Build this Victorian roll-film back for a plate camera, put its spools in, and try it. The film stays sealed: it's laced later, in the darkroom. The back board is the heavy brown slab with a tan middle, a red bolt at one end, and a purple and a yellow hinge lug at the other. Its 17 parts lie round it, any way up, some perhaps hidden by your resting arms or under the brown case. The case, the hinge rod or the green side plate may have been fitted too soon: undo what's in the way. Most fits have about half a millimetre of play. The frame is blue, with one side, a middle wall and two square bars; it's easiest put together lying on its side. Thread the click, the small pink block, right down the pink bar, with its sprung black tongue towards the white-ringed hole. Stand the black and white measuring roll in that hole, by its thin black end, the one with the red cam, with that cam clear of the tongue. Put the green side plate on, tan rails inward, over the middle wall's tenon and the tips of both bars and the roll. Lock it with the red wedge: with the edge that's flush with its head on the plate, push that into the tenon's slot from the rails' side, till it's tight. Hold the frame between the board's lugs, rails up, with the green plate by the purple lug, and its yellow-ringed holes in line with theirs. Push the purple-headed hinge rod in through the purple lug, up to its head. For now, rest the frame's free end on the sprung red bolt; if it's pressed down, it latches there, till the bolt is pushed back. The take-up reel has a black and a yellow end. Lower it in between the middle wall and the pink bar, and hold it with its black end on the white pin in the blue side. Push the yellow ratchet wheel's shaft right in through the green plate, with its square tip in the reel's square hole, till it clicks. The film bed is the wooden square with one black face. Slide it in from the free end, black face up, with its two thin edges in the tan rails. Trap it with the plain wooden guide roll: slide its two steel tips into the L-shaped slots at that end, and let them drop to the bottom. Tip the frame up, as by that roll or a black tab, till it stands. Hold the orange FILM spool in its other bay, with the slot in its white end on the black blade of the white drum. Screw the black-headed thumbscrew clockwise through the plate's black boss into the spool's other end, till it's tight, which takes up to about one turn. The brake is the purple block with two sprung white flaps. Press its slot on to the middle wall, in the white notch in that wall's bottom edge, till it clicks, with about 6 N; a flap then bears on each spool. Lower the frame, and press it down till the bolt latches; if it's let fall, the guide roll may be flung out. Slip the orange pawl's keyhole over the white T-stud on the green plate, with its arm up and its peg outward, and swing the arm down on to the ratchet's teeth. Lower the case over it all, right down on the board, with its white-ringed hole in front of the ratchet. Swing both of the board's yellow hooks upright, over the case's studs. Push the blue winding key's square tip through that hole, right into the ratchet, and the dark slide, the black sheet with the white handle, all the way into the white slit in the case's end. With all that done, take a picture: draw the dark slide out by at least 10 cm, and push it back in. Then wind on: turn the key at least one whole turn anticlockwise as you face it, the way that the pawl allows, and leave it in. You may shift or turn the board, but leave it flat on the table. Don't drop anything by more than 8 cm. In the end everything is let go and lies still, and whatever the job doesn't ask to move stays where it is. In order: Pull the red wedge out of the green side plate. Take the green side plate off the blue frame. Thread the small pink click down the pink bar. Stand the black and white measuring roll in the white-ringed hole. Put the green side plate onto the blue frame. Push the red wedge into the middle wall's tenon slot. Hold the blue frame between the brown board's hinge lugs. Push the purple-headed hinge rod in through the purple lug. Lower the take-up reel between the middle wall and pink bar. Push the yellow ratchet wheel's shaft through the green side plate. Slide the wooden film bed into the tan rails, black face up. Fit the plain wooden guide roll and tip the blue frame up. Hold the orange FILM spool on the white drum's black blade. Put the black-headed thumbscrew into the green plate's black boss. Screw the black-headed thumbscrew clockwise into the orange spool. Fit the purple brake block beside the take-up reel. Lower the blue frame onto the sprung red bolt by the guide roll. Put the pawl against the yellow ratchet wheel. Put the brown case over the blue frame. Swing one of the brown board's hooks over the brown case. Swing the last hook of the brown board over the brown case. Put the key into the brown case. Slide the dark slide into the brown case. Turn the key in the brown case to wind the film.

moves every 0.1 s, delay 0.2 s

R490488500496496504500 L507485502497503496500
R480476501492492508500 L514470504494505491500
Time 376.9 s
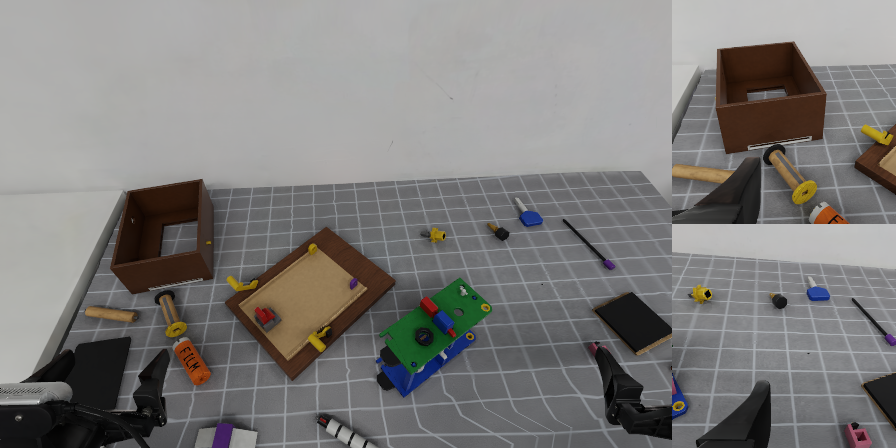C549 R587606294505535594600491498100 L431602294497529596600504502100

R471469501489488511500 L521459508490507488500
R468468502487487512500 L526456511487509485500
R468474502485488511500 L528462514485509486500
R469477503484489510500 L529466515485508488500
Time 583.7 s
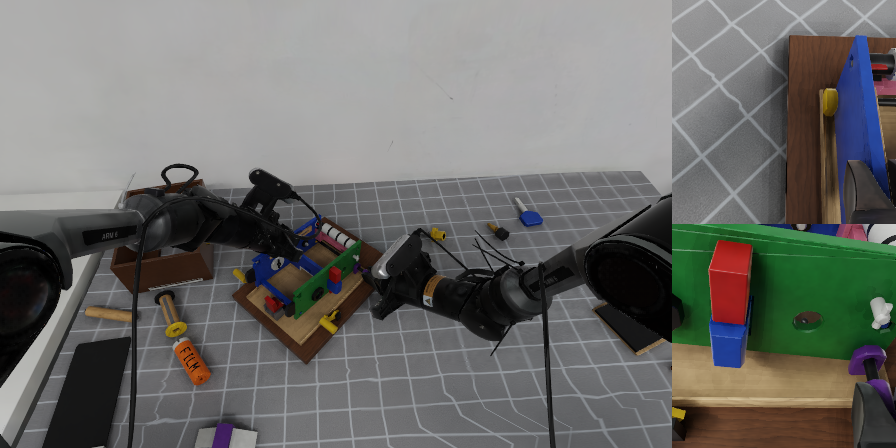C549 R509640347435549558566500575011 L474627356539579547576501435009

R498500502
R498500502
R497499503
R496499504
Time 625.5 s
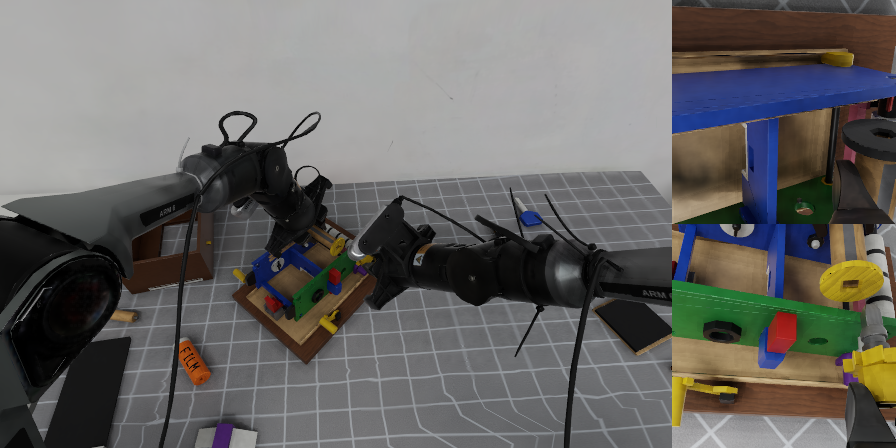C549 R510620338455571554564483575017 L485623354525592530560461570019

R499501495
R501501497
R502500499
R502500499
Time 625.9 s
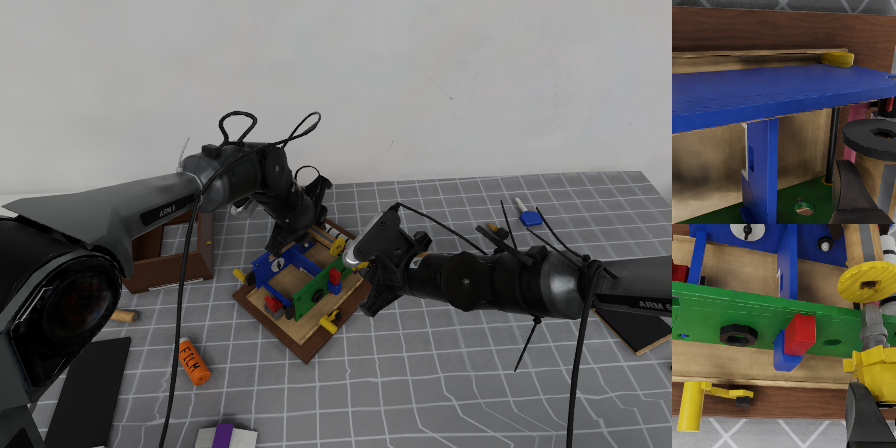C549 R508621336455570556565484574017 L485623354525592530560461570019

R502500499
hold
hold
hold
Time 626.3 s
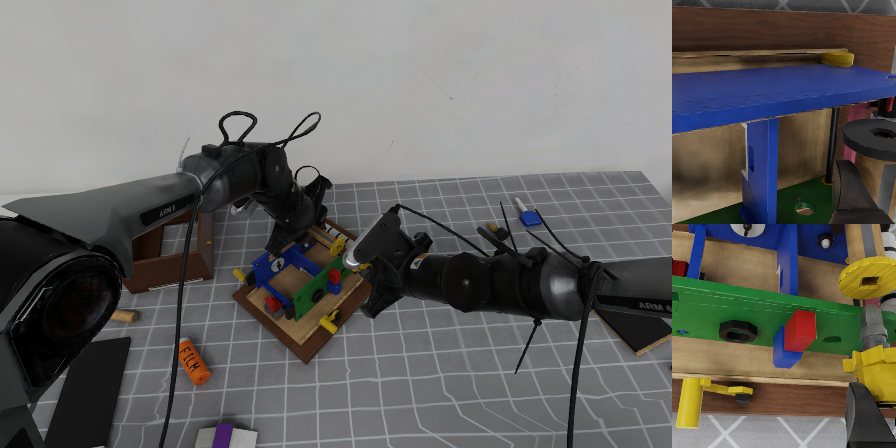C549 R509621336455570556565483574017 L485623354525592530560461570019

hold
hold
hold
hold
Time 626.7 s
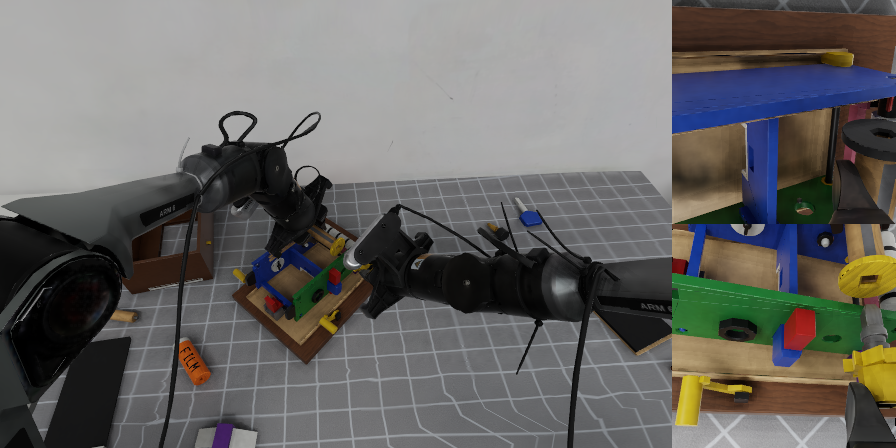C549 R509621336455570556565483574017 L485623354525592530560461570019

hold
R504506502502502500490
R508512503504503500490
R509523500502502501490
R508530496
R506531493
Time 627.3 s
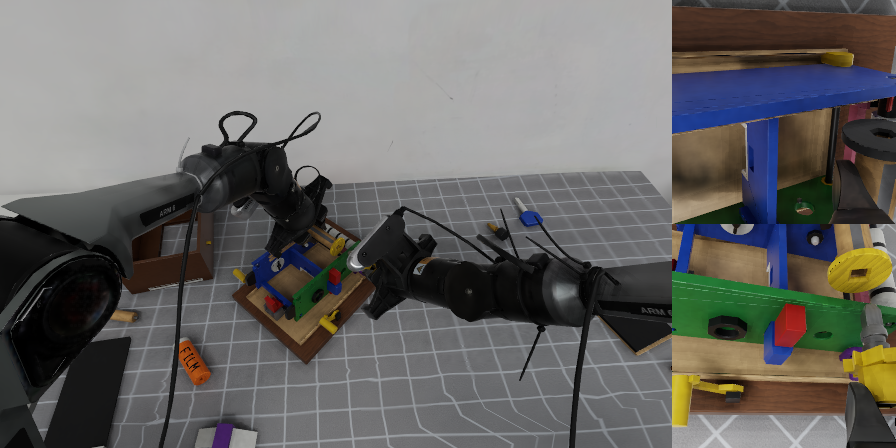C549 R511622336456568559567481572017 L485623354525592530560461570019

R505527493
R500521496498499501490
R496517498498499502490
R494514499497498502490
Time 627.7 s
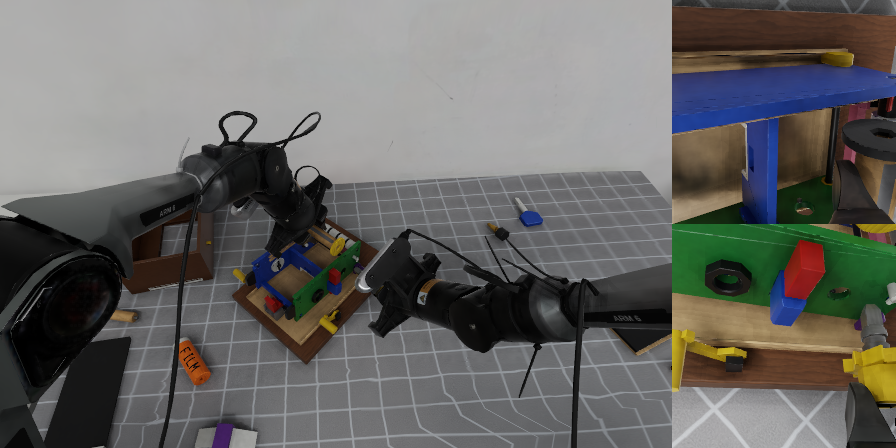C549 R513631334456568559567481572017 L485623354525592530560461570019

R495510499
R494506502
R494503506
R492502508
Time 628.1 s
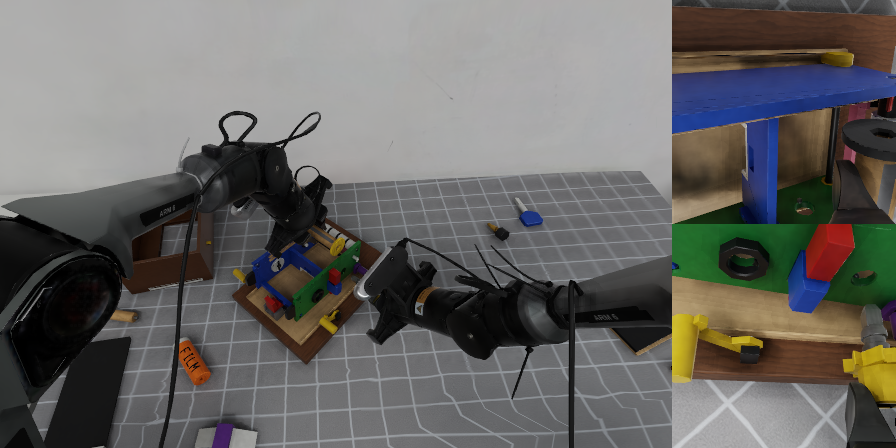C549 R511635333454569556566484573017 L485623354525592530560461570019

R492502508
R494504505
R497505502
R499505501
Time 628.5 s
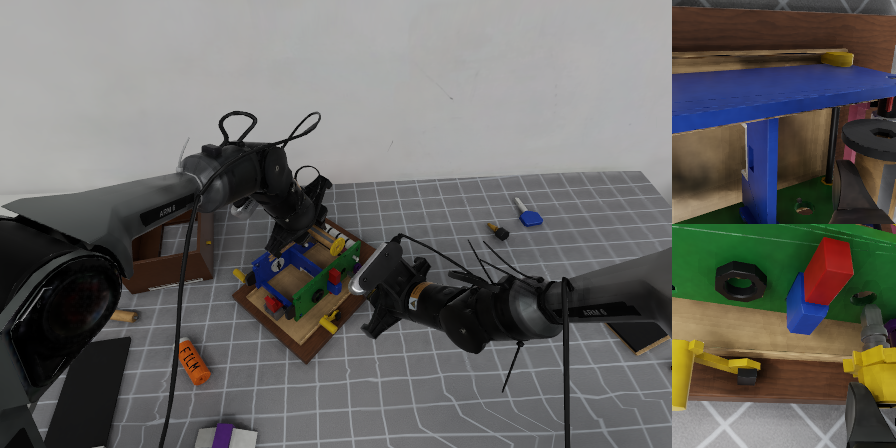C549 R509634335453567557566484573017 L485623354525592530560461570019

R500505501
R500505501
R500504500
R500502500
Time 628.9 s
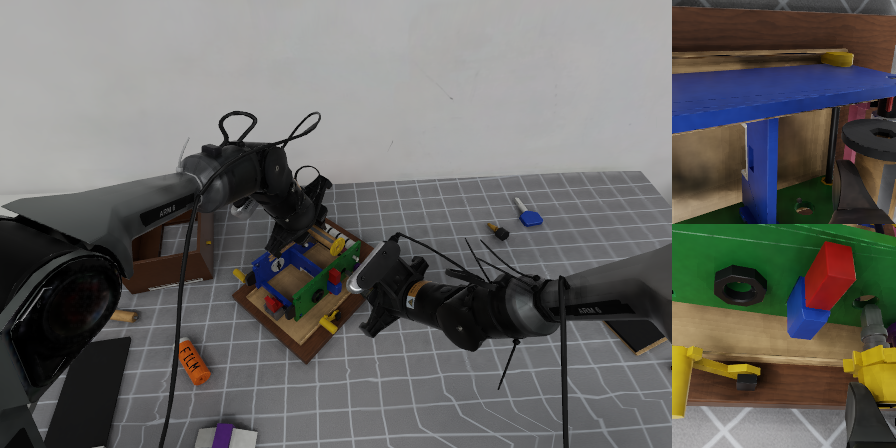C549 R509635336453568557566484573017 L485623354525592530560461570019

hold
hold
hold
L500503501499500501490
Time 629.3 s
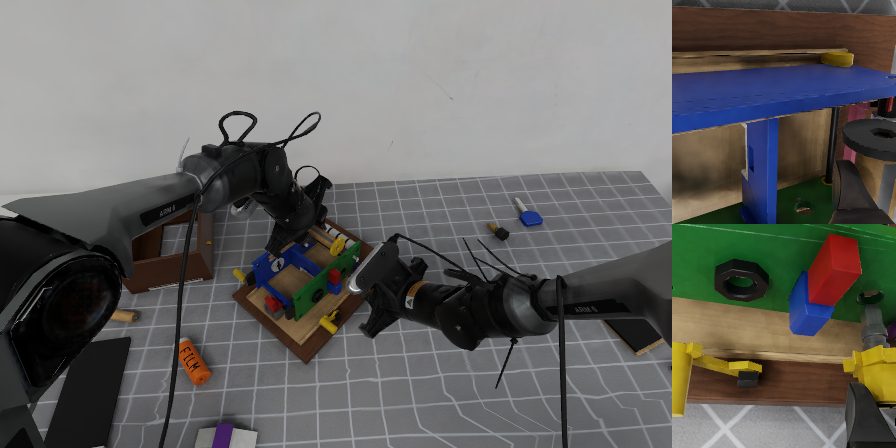C549 R509635336454569556566484574017 L485623354525592530560461570019

L501506501
L501507500
L499512499497500502490
L499515500496500503490
L499515499496500503490
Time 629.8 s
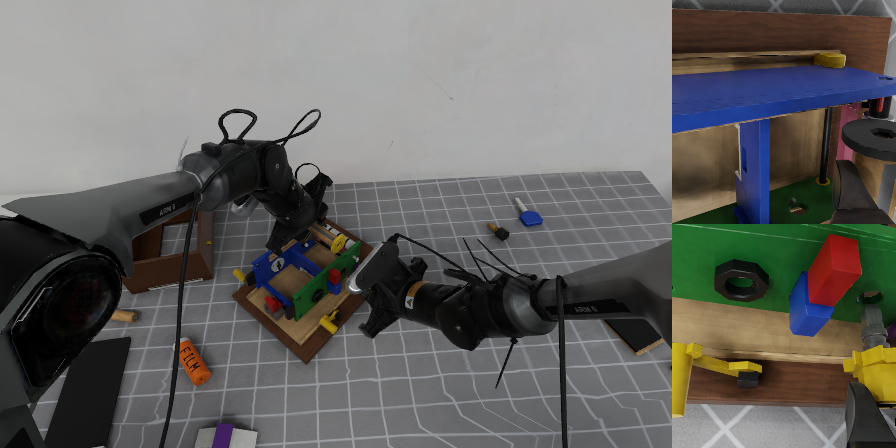C549 R509635336454569556566484574017 L485622354526592531560460570019

L499514497496500503490
L499513495496500503490
L501512494496500503490
L502513493496500503490
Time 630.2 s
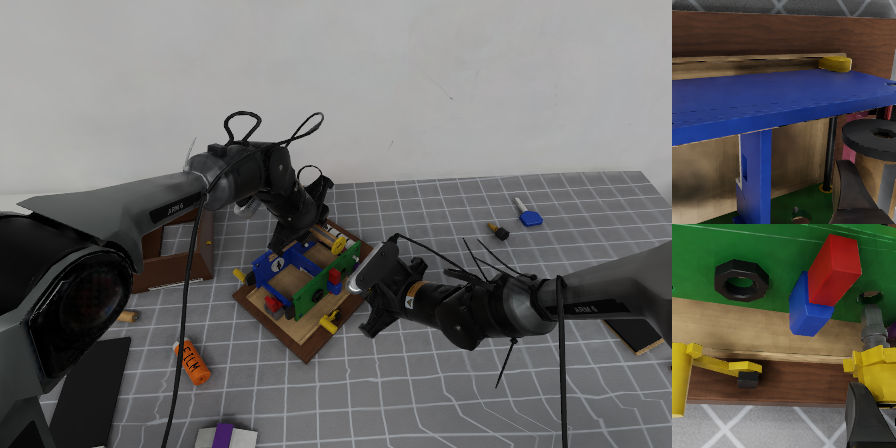C549 R509635336454569556566484574017 L485624355525592530560461570019

L502515494496500503490
L502516494496500503490
L501516495496501503490
L500516495496501503490
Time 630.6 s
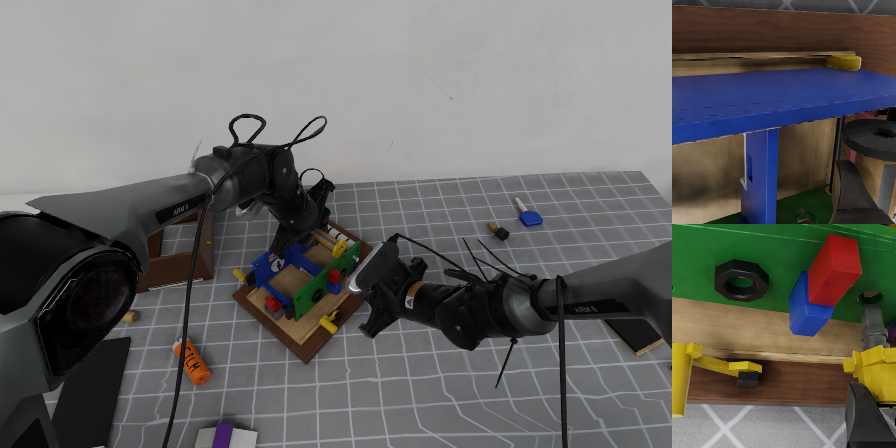C549 R509635336454569556566484574017 L485626354523593528560463571019

L500516496496501503490
L500516495496501503490
L500516495496501504490
L500516495496500504490
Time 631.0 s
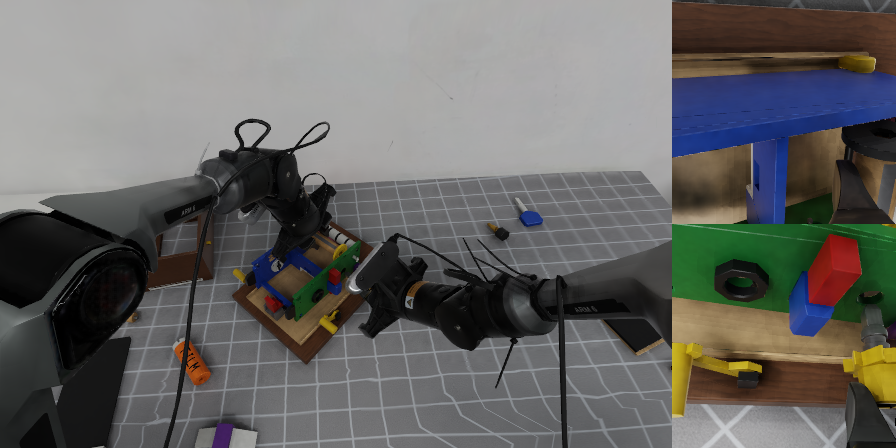C549 R509635336454569556566484574017 L485629354522594527560465572019

L500516495496500503490
L499515495496500503490
L499515495496501503490
L499514495496501503490
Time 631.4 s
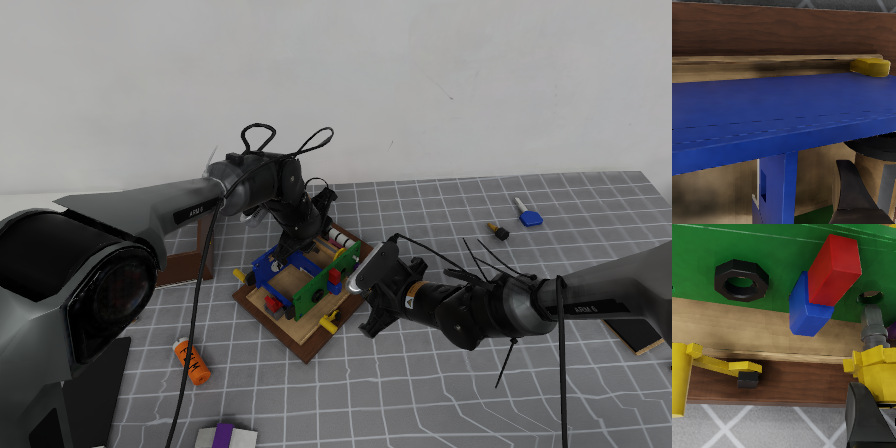C549 R509635336454569556566484574017 L485631354521595525561468572019

L499514495496501504490
L499514495496501504490
L499514495496500504490
L499512495497500503490
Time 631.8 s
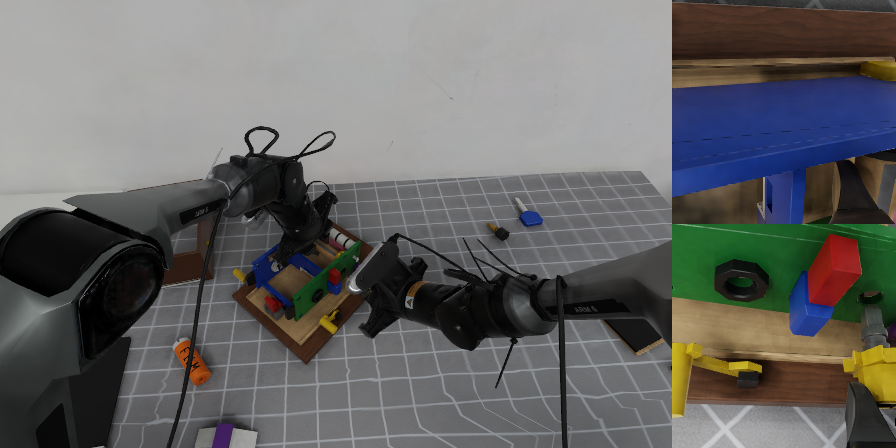C549 R509635336454569556566484574017 L485633354519595524562469573019

L499510495497500502490
L499509495497501502490
L499509495497501502490
L499509495497500502490
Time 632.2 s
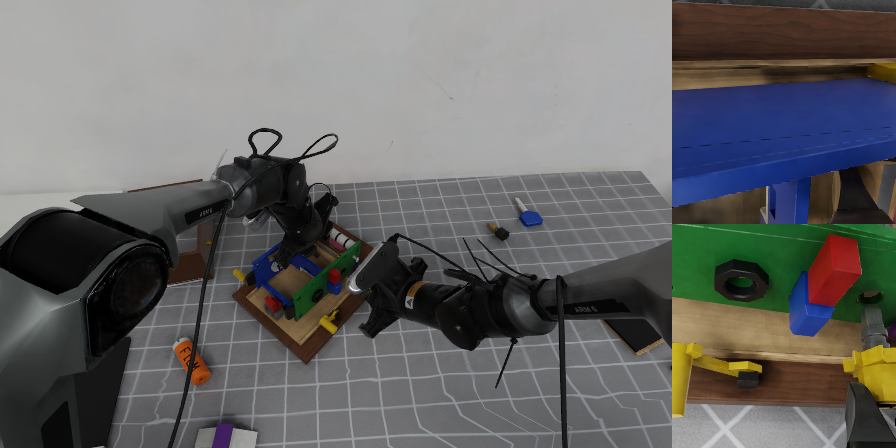C549 R509635336454569556566484574017 L485634354518596523562471573019

L499509495497500502490
L499507495
L500504497
L501502498
hold
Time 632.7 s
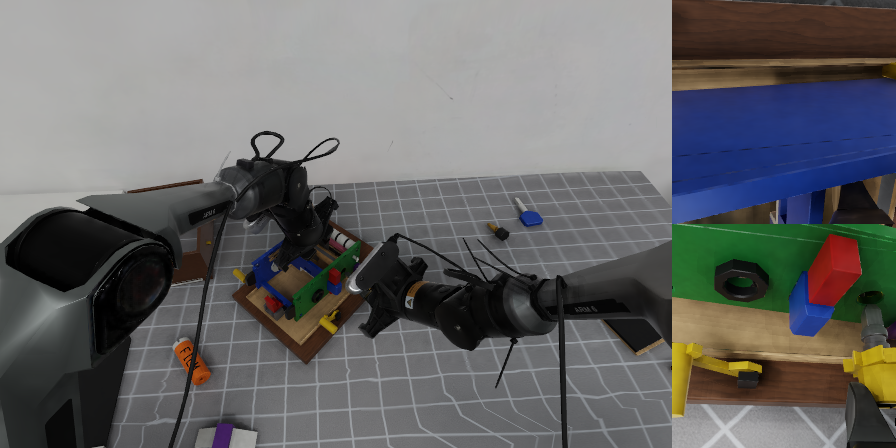C549 R509635336454569556566484574017 L485636353517596521562473574019

hold
L498500501
L496501502
L496501502
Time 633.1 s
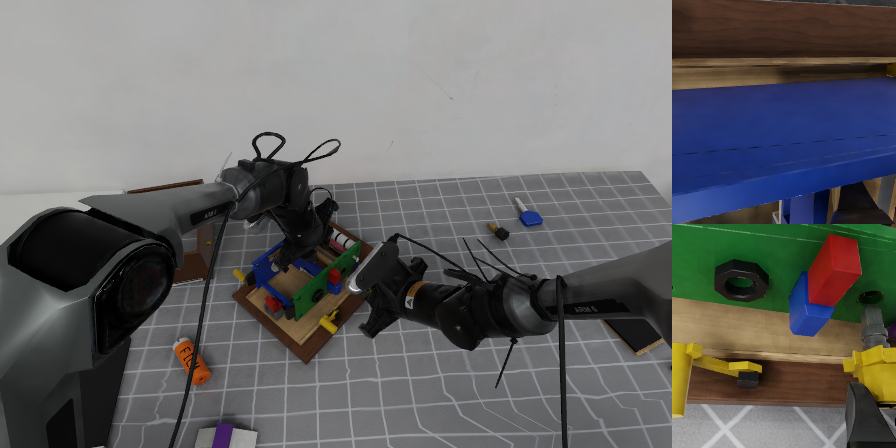C549 R509635336454569556566484574017 L485637353517596520562474574019

L495500503
L495500503
L495500504
L494500504
L493499505
L493499505
L494499505
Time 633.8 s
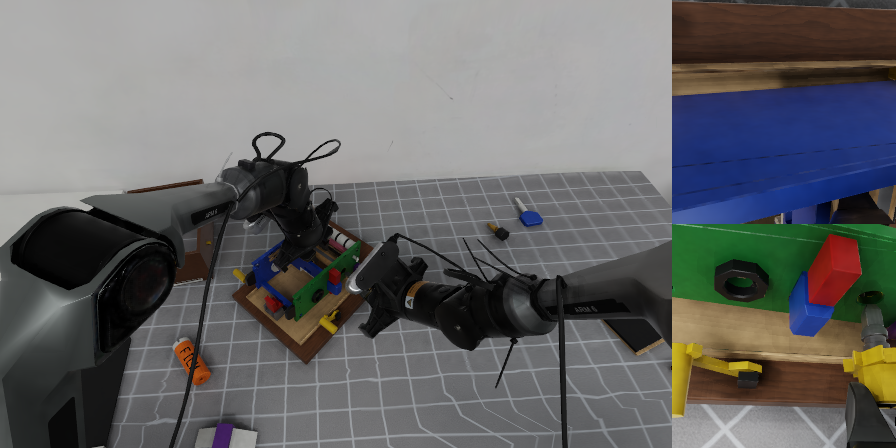C549 R509635336454569556566484574017 L484637353516597520563474573019

L494499505
L494499506
L494499506
L495499506
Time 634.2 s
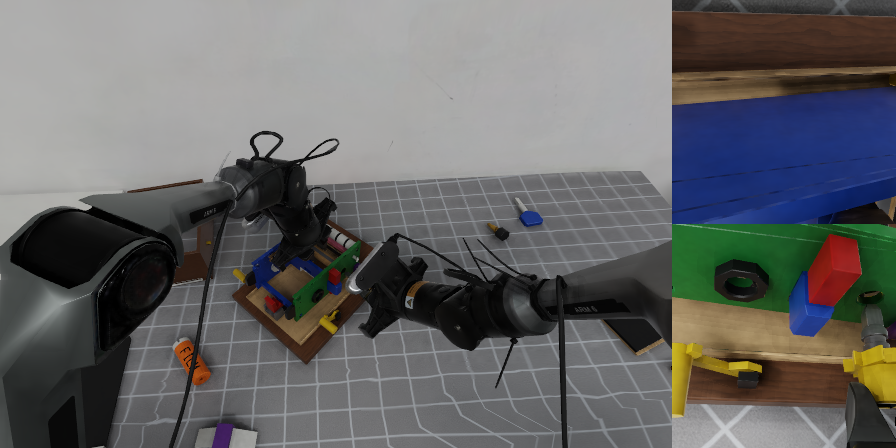C549 R509635336454569556566484574017 L484637353516597519563475573019

L495499506
L496499505
L496499505
L496499504
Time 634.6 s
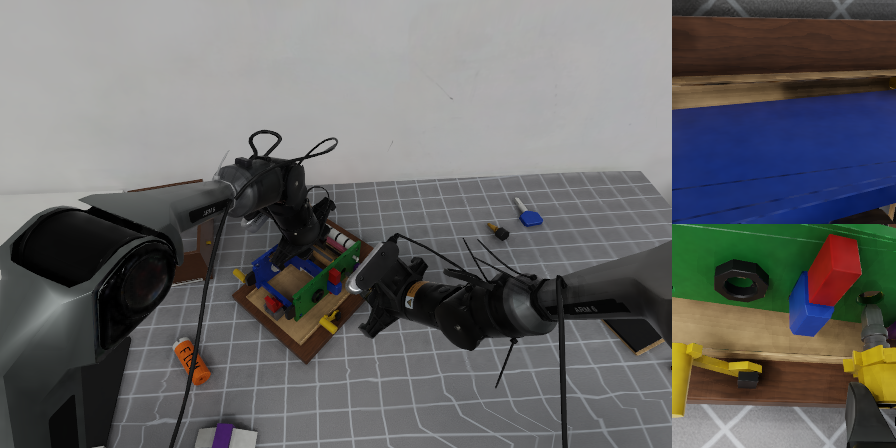C549 R509635336454569556566484574017 L483637354516597519563475573019

L497499504
L497499504
L497499504
L500500500500500500490
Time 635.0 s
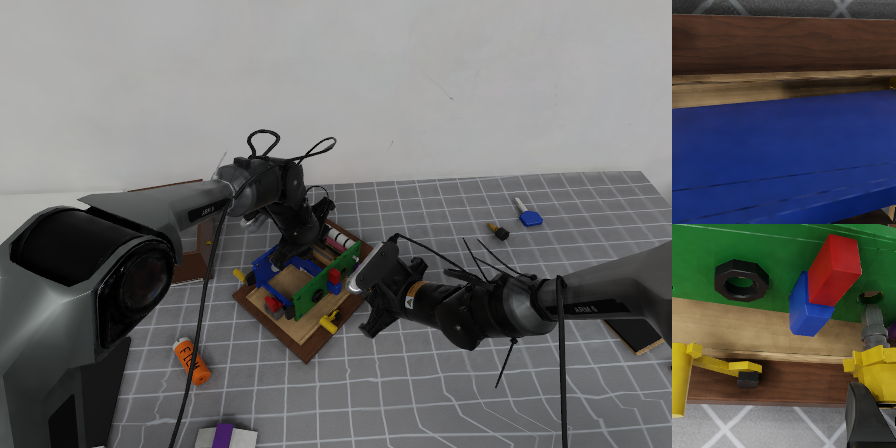C549 R509635336454569556566484574017 L483637354517597519563475574019

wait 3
R501501500
R502502500500501501490
R502501501
R502501501
R502501501
hold
hold
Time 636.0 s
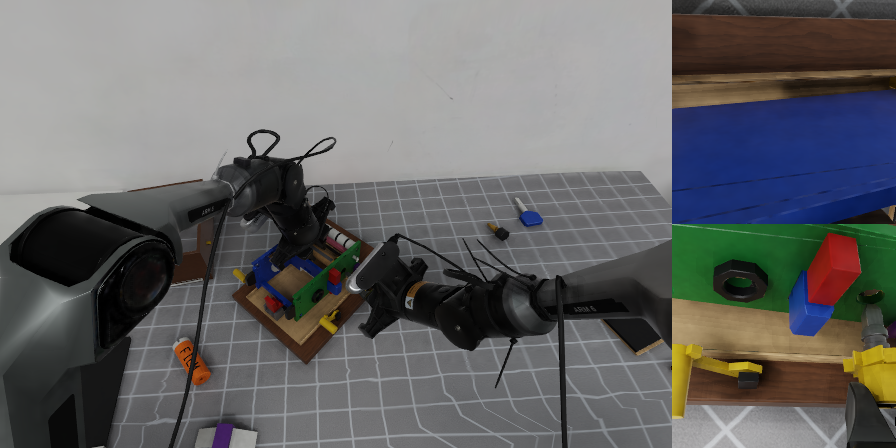C549 R509636336454569556566485573017 L483637354517597519563475574019

hold
hold
hold
hold
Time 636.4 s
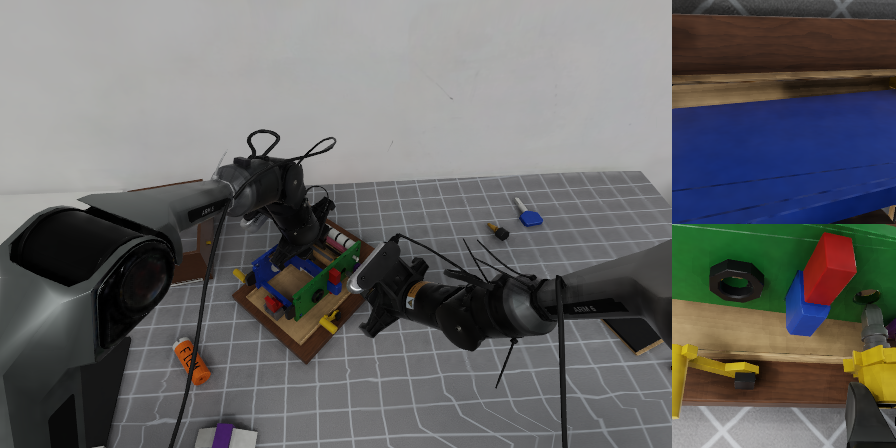C549 R509636336453568556567485573017 L483637354517597519563475574019

hold
R499500501
R498500502499500499490
R498500502
R498499502
R498499502
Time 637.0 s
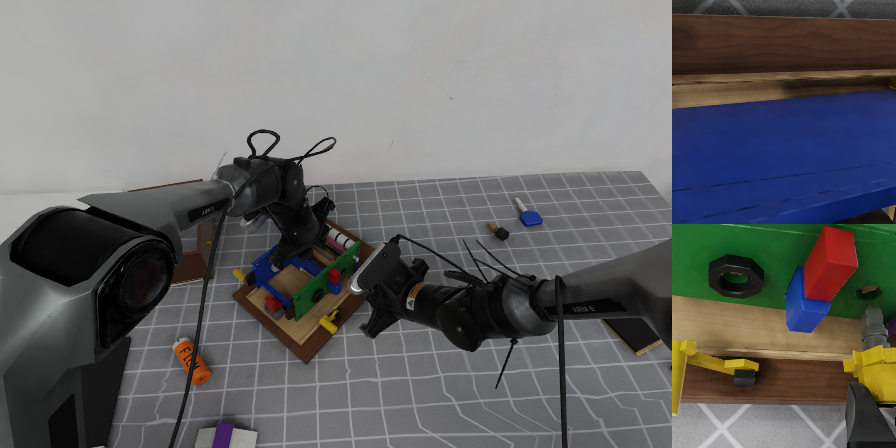C549 R509636336454568556567485573017 L483637354517597519563475574019

R499499501
hold
R498499502
R497499503
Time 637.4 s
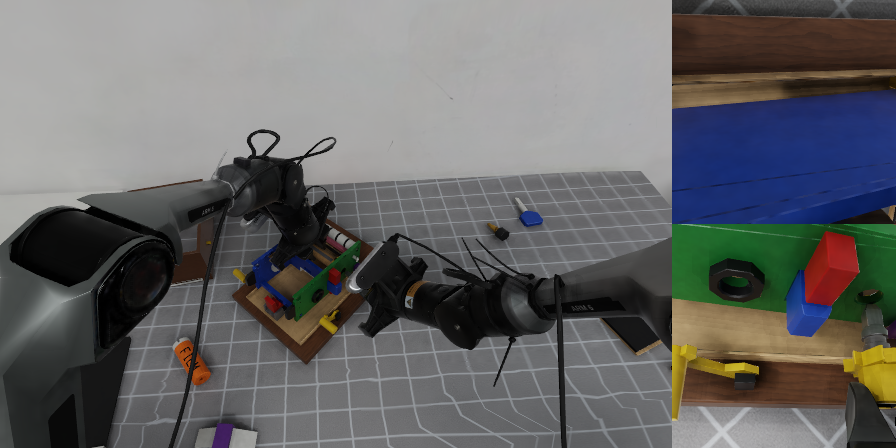C549 R509636336454569556566485573017 L483637354517597519563475574019

R497499503
R497500502
R497500501
R497500501
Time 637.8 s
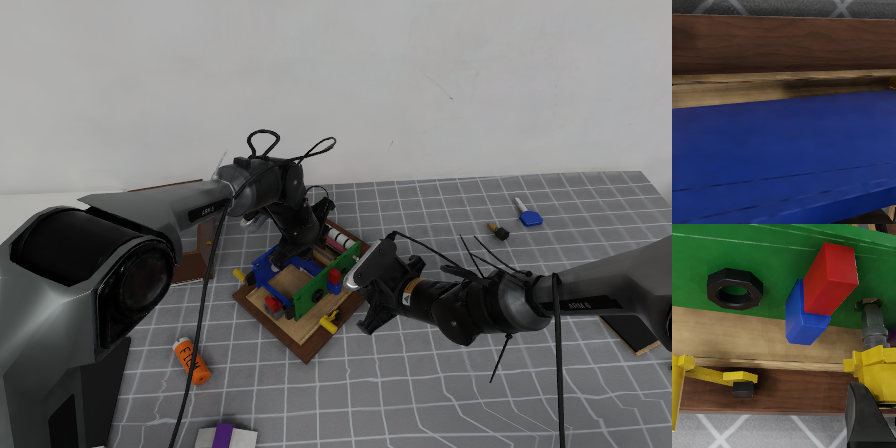C549 R508636337454569556566485573017 L483637354517597519563475574019

R495500503
R493500504
R494500503
R494500503
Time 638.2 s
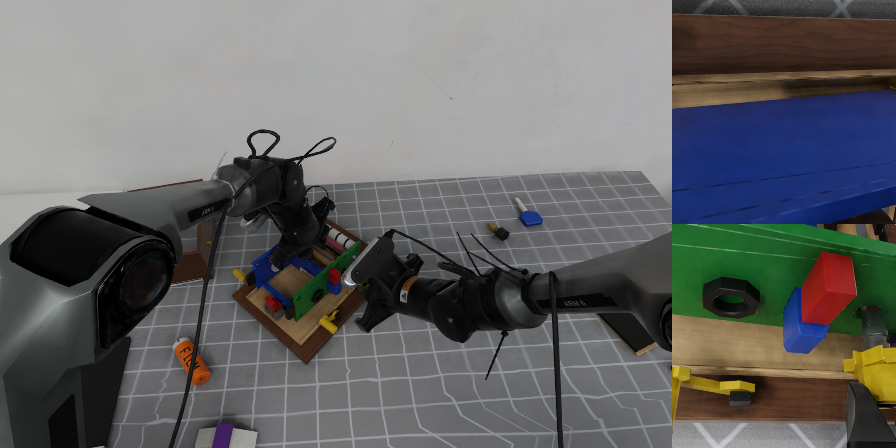C549 R507636338454569556566485573017 L483637354517597519563475574019

R495500502
R495500502
R495500501
R495500501
